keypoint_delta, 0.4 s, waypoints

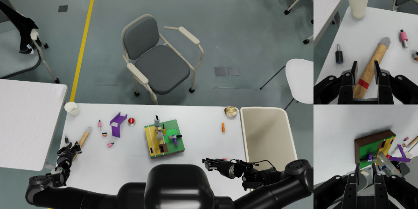R 255 1170 198, -57 72 40, -82 -49 -28, 24. L -499 1288 316, -5 66 75, 99 -7 12, 33. Camera 1372, 0 91 41, 100 0 0

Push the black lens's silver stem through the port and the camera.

R500500500496497499503502502 L462532515450512493448506464
